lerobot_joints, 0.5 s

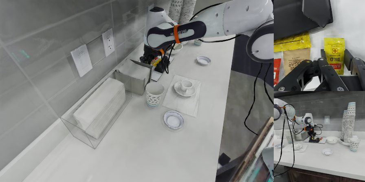R joints 0 56 8 -61 -8 123 5, 796 70 21, 9 0 -100, -9 100 -1, 36. Camera 261 600 574, 52 -44 -73, -63 -78 2
{"j1.pos": 0.4, "j2.pos": 55.5, "j3.pos": 7.8, "j4.pos": -61.4, "j5.pos": -8.4, "j6.pos": 122.5, "j7.pos": 4.6, "grip.pos": 41}

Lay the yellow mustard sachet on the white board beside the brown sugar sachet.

{"j1.pos": 0.4, "j2.pos": 56.0, "j3.pos": 7.8, "j4.pos": -60.8, "j5.pos": -8.4, "j6.pos": 122.5, "j7.pos": 3.9, "grip.pos": 0}
